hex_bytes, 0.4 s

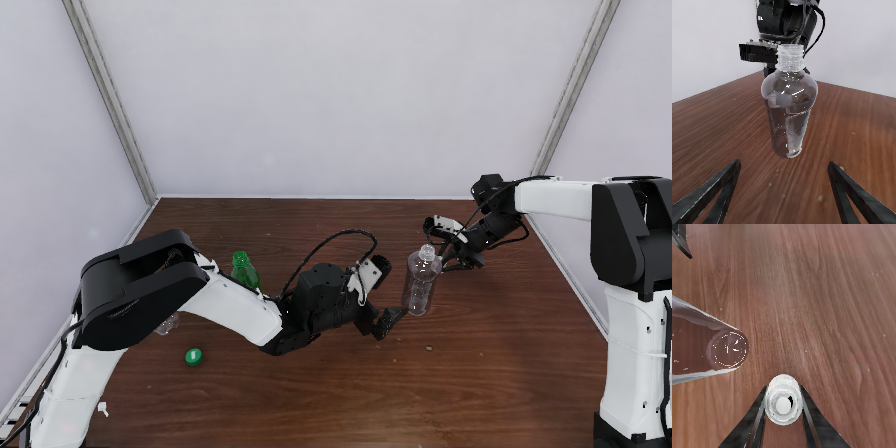R 244 590 574, -59 81 6, 17 5 99, 31. L 108 562 459, 83 26 50, 51 0 -86, 92. Camera 645, 0 64 77, 100 0 0

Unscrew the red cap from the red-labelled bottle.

7E07BF8F08248097BEFFF7E66CC40087D55B7CB119
